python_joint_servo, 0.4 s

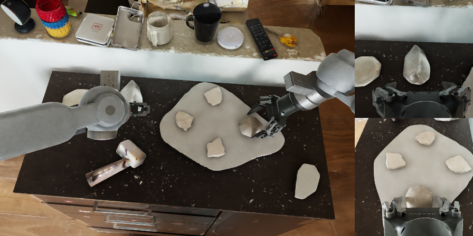R joints -147 -30 99 94 41 -18 -62, 461 -204 52, 0 50 -86, 100 -1 0, 76. L joints 137 41 -88 -115 -148 15 -58, 523 160 66, 50 -2 -87, -5 -100 -1, 102. Camera 81 24 862, 45 -1 -89, -3 -100 0
right.servo_j([-2.567, -0.518, 1.720, 1.634, 0.722, -0.317, -1.085])
right.gripper.move(0.076)
left.servo_j([2.387, 0.707, -1.544, -2.002, -2.582, 0.258, -1.013])
left.gripper.move(0.102)

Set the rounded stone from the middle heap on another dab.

right.servo_j([-2.567, -0.518, 1.720, 1.634, 0.722, -0.317, -1.086])
right.gripper.move(0.082)
left.servo_j([2.471, 0.800, -1.541, -1.796, -2.531, 0.304, -0.905])
